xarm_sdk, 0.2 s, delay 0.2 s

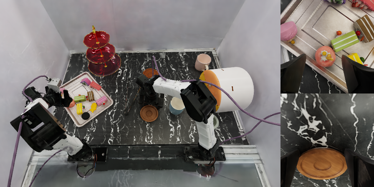R 280 -39 16, 19 -6 -98, -22 -98 2, 86. L 308 470 78, 78 -20 -60, -23 -97 2, 68. Camera -125 9 848, 51 2 -86, 0 -100 -2
right.set_servo_cartesian([280.3, -38.7, 15.5, 179.1, -11.3, -12.3])
right.set_gripper_position(777)
left.set_servo_cartesian([307.7, 469.6, 78.3, 177.8, -53.1, -11.6])
left.set_gripper_position(616)

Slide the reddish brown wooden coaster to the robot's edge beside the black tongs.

right.set_servo_cartesian([244.7, -15.7, 20.2, 179.6, -11.1, -23.3])
right.set_gripper_position(776)
left.set_servo_cartesian([309.5, 466.8, 83.0, 178.5, -55.1, -13.5])
left.set_gripper_position(610)
